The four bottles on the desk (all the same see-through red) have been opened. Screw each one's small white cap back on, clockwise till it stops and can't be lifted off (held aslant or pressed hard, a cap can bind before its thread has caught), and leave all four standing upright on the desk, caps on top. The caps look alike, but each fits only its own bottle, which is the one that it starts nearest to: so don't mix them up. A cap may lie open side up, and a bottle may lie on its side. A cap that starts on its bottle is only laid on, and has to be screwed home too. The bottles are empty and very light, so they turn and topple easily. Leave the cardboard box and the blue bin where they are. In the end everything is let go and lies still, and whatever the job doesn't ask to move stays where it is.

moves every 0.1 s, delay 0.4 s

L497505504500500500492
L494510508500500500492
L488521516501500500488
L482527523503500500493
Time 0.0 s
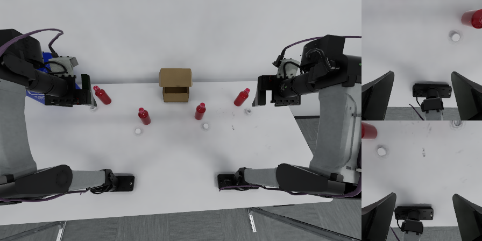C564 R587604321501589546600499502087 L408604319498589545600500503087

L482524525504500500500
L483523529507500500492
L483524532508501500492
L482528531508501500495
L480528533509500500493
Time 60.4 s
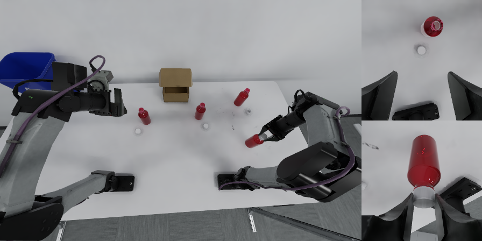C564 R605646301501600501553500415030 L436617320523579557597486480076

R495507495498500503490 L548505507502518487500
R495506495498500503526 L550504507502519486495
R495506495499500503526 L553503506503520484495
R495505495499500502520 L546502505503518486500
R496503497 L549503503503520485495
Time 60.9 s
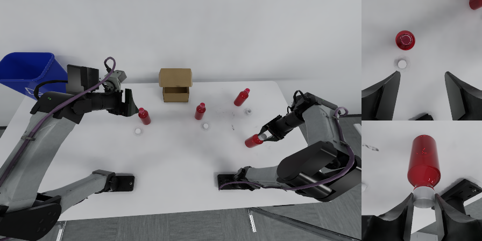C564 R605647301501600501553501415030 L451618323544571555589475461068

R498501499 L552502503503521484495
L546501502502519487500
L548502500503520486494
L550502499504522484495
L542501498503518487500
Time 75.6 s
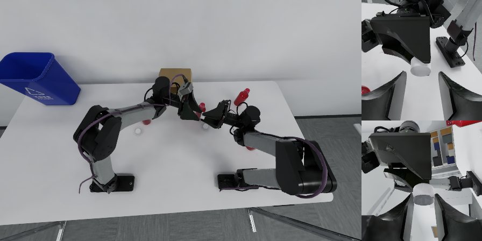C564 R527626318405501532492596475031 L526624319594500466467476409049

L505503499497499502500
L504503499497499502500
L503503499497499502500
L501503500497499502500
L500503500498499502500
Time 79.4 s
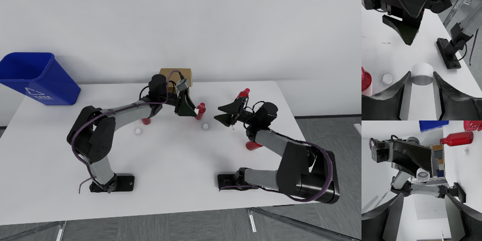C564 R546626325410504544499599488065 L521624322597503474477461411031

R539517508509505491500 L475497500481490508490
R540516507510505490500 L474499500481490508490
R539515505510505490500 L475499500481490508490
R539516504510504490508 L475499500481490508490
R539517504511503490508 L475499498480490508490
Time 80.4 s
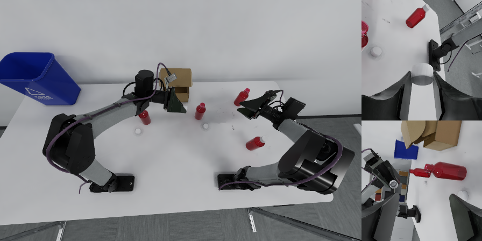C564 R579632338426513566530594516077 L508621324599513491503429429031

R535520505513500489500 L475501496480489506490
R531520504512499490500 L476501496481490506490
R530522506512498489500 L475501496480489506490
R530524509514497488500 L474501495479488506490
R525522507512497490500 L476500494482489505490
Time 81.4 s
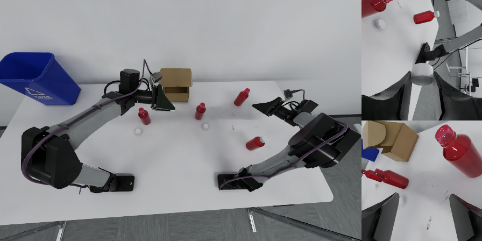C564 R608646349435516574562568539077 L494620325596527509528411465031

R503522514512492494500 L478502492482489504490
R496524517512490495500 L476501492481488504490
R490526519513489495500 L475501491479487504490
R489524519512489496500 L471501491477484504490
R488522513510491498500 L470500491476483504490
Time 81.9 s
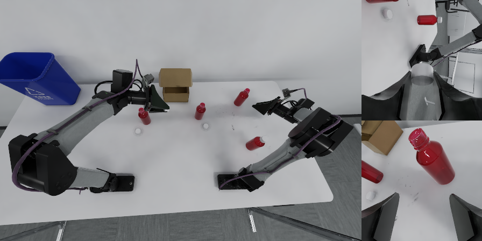C564 R616655357434516573570548553077 L487620325592535516537408487031

R490514504506494502500 L470499490475482504490
R493508498503496504500 L471501488474482504490
R495505496501498506500 L471500488474482504490
R495505495500498507500 L472499488475482504490
R494507494499498508500 L472497488476482504490
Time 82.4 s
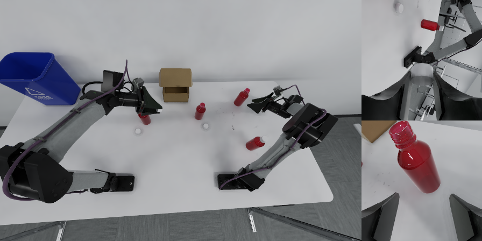C564 R615663366428516567569530566077 L479620324587545523542411514031

R493506494499498508500 L472495488477481503490
R495506495499499507500 L472495487477481503490
R497503496499500505500 L472496487477481503490
R498501497500500503500 L473496486476481503490
R499502498 L474497485476480503490
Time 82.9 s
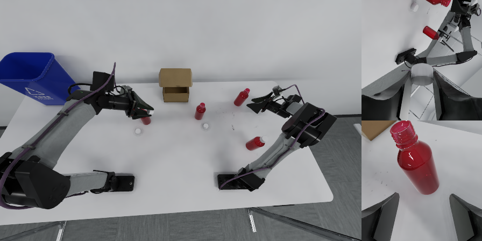C564 R614664366427515566567527569077 L469622322578557526542422547031

R499503498 L474497483476480503490
R500503499 L474496482476480502490
R500502499 L474496482476480502490
L474496481476479502490
L476497480476480502490
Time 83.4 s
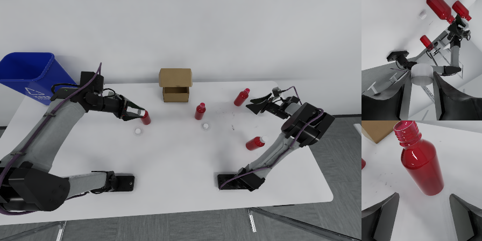C564 R613664365425511565565531569077 L460622320569567527534437570031

L478497480478481502490
L483496481482485501490
L486497482484487500490
L488496484486488500490
L489496485487489500490
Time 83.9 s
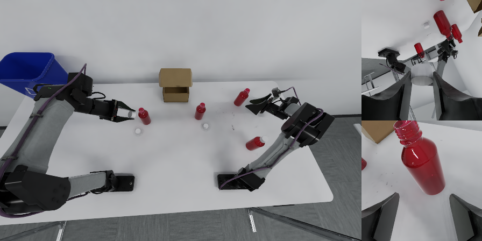C564 R613665365425511565565532569077 L449622316558578523516461591031

L490496486488489500490
L492496487489491499490
L493497487489491499490
L492496487489491499490
L494497488491492498490
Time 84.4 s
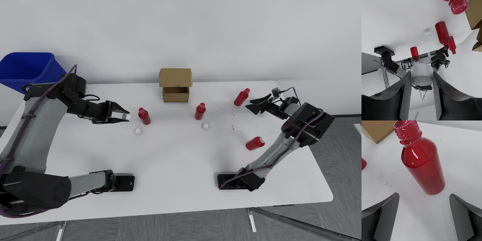C564 R613665365425511565565532569077 L444622313553583519505475597031

L496498490492494498490
L499498491494495498490
L499498491494496497490
L499498492495496497490
L500498492495496497490
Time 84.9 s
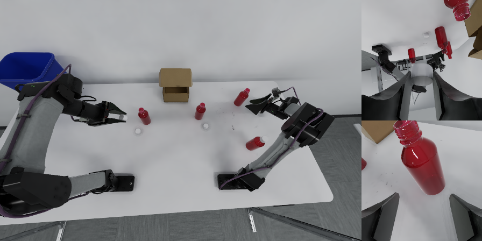C564 R613665365425511565565532569077 L442621312551585517499481598031

L501498493496497497490
L502498494497498498490
L502498496
L502498497
L502499499
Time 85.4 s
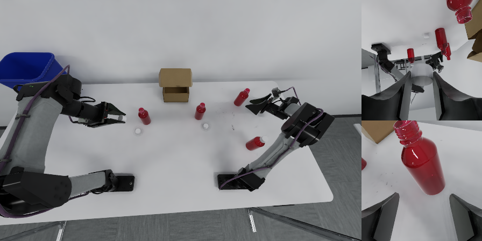C564 R613665365425511565565532569077 L441621311551585515496485599031

hold
hold
hold
hold
hold
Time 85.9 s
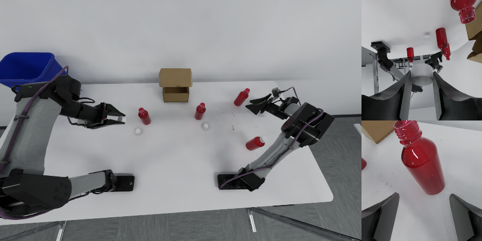C564 R613665365425511565565532569077 L441621310551585514495487599031

hold
R498502502502500499500 L500501500500500500506
R497503504505500498500
R493505509511500496500
R492501516518500493500
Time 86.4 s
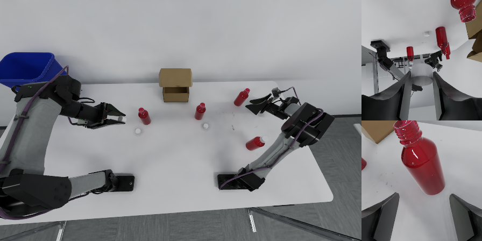C564 R613665365425511565565532569077 L441621310552584514495486599031

R490493524524499490500
R490484531529499487500
R484486531527499488496
R478493528524499490500
R472500525519499493495
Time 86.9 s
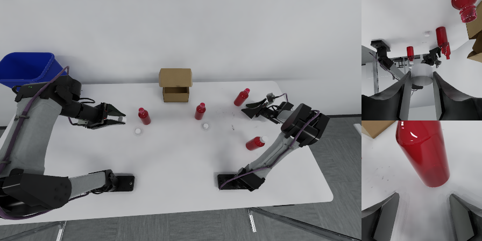C564 R610673364426509567566531568077 L441621309552584514495487599031

R471499524516500495500
R479493520513501496500
R490489516510503497500
R501490513507504498500
R505494510505505499500
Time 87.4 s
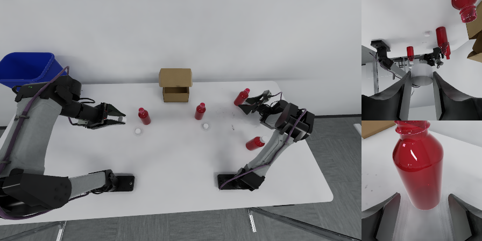C564 R606672372425502566566512574074 L441621309552584514495487599031

R506497509503505499495
R506499509503505499495
R506500508502504500493
R506500508502504500493
R505500507502503499493
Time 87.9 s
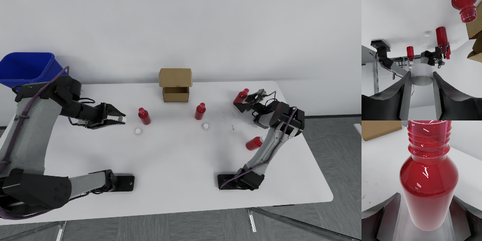C564 R599670375423498564564503577072 L441621309552584514495487599031

R504499506502503499493
R502499504501502499493
R501499502501501500493
R500499501501500500493
R500500501501499500495
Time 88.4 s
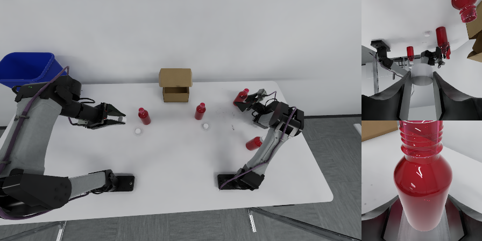C564 R600670376425498566566502575062 L441621309552584514495487599031

R499500500500499500495
R498494498500499500506
R498489497
R494475499500501500500
R491461501500502500500
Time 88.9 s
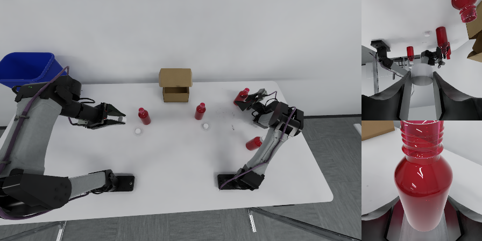C564 R600670378426497567567501574057 L441621309552584514495487599031

R491461501
R488453508502504499500
R485455511502507500500
R480456513500509501500
R485464510501507500500
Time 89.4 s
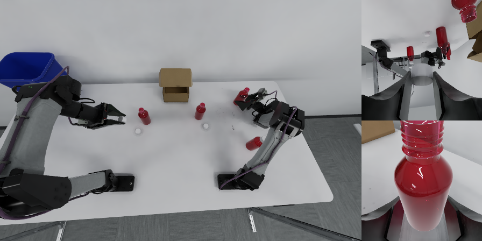C564 R599667377427497568568502573057 L441621309552584514495487599031

R485463509501508499500
R484463508501509499500
R480459508501511498500
R481461507502508498500
R480461505503509497500
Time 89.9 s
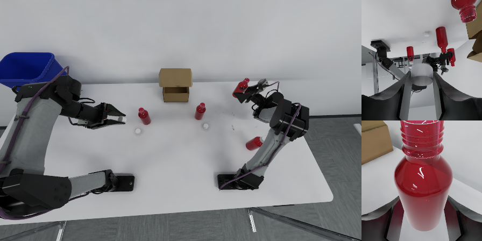C564 R593653382431495572572500569057 L441621309552584514495487599031

R480464502502510497500
R476462500502511497500
R479465500503508496500
R479463497504508496500
R479466494503509495500
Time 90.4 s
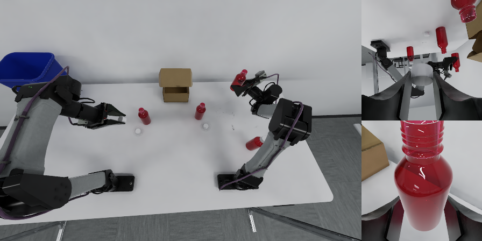C564 R585642386438495578578498562057 L441621310552584514495487599031

R474464492503510495500
R477467492503508495500
R477466490504508495500
R479470487504509495500
R475469483504510495500
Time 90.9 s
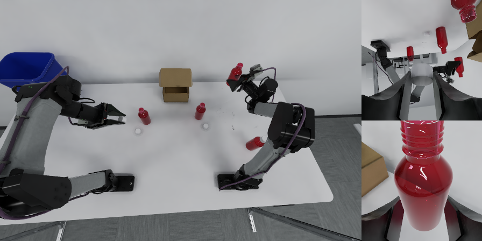C564 R576633387445495583583495555057 L441621310552584514495487599031

R478471485504508495500
R479469483505508494500
R480470480505509494500
R476470476505510494500
R479473479505508495500
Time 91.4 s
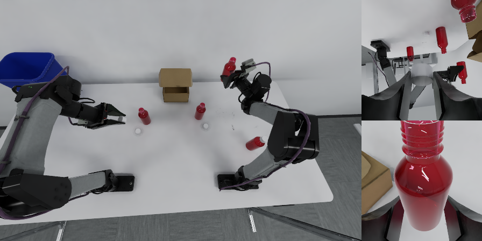C564 R564623384451496587587490548057 L441621310552584514495487599031

R482473478506508495500
R484476475505509494500
R480476471505510494500
R482475474506508495500
R485475473506508495500
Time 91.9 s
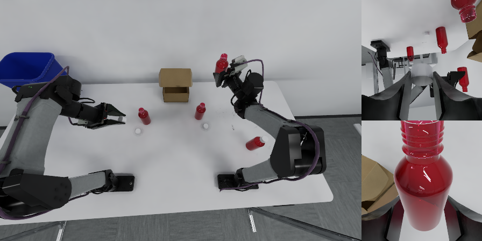C564 R551613378456494590589483542057 L441621310552584514495487599031

R486479472505510495500
R482480468505510495500
R485481472505508495500
R488483472505509496500
R488486471505510496500
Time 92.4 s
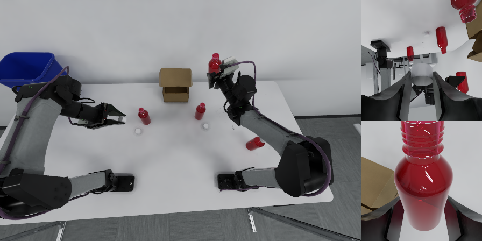C564 R541607371462492592591476535057 L441621310552584514495487599031

R481488467505510496500
R486487472505508496500
R489489474504509497500
R488491475504510498500
R481493472504509498500
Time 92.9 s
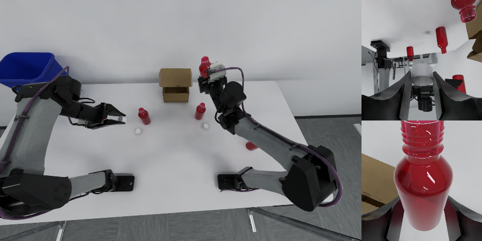C564 R528604360469491595592470527057 L441621310552584514495487599031

R485493477504507499500
R487499483504508499500
R484505485503508499500
R476509483502508499500
R480503485503505500500
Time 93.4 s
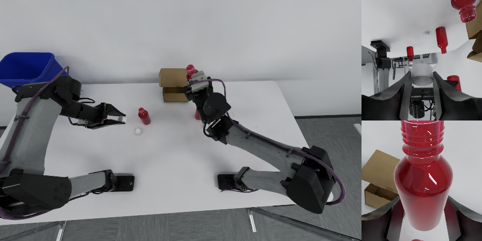C564 R516604349474492596591465522057 L441621310552584514495487599031

R483500488503506501500
R483498489504506503500
R476502488504506503500
R478500489503504503500
R481503490503504503500
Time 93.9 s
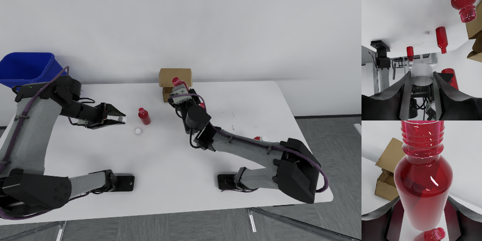C564 R506613342479496598589458518057 L441621310552584514495487599031

R482504491503505504500
R477510489503504503500
R480507490502503503500
R483509491502503503500 L502501500
R483510491502503503500 L503501501499500500500
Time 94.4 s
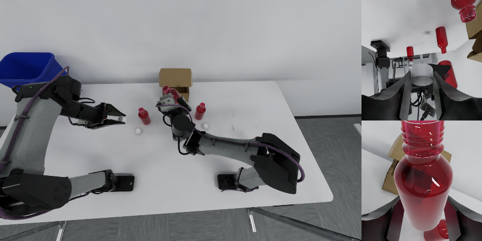C564 R497620338484497599589456513057 L441621310552584514495487599031

R479516489502503503500 L505502501
R483513490502502502500 L504502501
R485515491502502502500 L511504502496500501500
R486516491502503503500 L518506503493500501500
R482522490501503502500 L523507504491500502500
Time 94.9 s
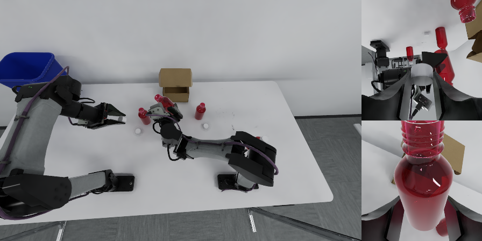C564 R489630333487498599588454511057 L441621310552584515494487599031

R485518491 L516508506492499502500
R488519490 L517510510492498503500
R490517492501502503500 L518510513493498504500
R489519492501502502500 L521510513493498504500
R489518492 L517508514495498503500
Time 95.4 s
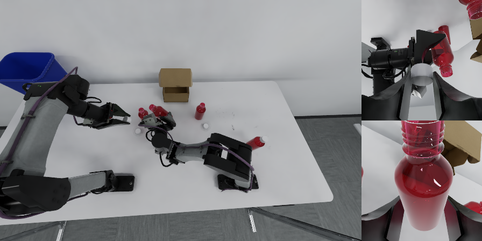C564 R483642329490499599587451509057 L446621309552585511495491599031

R492512493 L514507516497497503500
R494506495501501503500 L513506517498498503500
R495502497501501503500 L512506517499499503500
R495501498501500503500 L510506516
R495501497 L508505514
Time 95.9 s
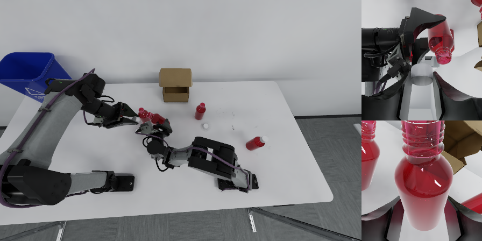C564 R478654325492501600585448508057 L454625311551586502494501600031

R496501497 L507504512
R496499498 L507504512
R496497499 L507504513
R496496499 L508505514
R496496499 L506504512
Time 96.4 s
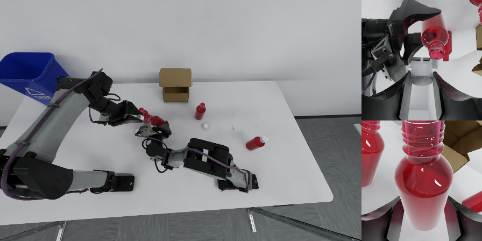C564 R478657324493501600585448506057 L458627315550586501492503600031

R497496499 L504503510
R497497499 L503502508
R498498499 L503502507
R498499500 L503502507
L503502507
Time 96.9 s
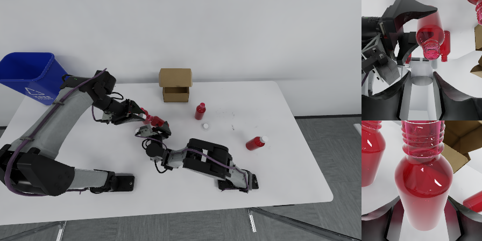C564 R477657324493500600586449506057 L460628317550587501492503600031

L502502505
L500502503
hold
hold
hold
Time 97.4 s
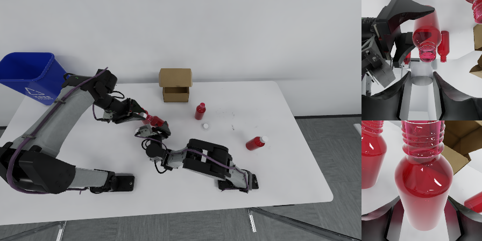C564 R477657324493500600587451506057 L460628318549587502492502600031

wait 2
L502502501499500500490
L503503501
L506508503500500499490
L508510504
L509514504500499498490
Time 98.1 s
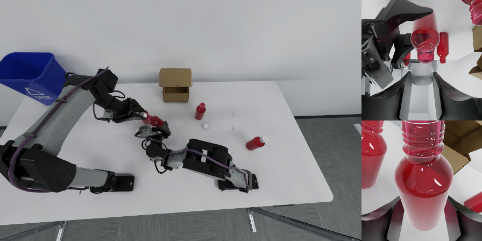C564 R477657324493500600587451506057 L460628319548587502493502600031

L509519501
L506517499497499499490
L506515499
L506514498
L505514497
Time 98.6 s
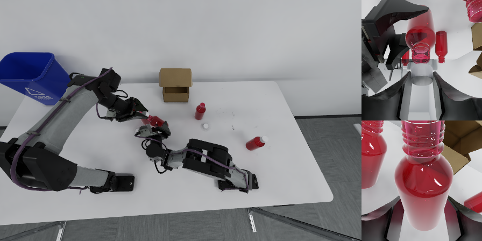C564 R477657324493500600587451506057 L462629321549587503493500600031

L506514497
R499498500 L507513497
R499498500 L507512497
R499498500 L507510497
R499498500 L506509497
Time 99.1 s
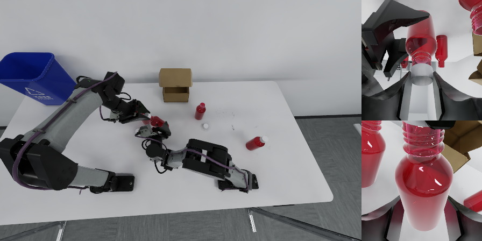C564 R477657324494500600587450506057 L464634321548588502492502600031

R499498500 L505509496
R498498500 L505509496
R498498499 L504508495508518498490
R498498499 L504508495518536498490
R498498499 L504507496526551499490
